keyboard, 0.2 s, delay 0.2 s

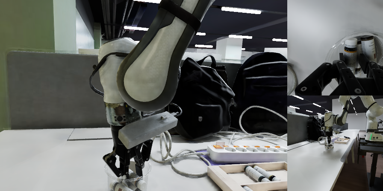R -17 272 420, 14 98 10, -78 17 -60, 35. Camera 311, 0 13 99, 100 -4 0

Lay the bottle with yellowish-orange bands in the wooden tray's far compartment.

> a1 f2 x35
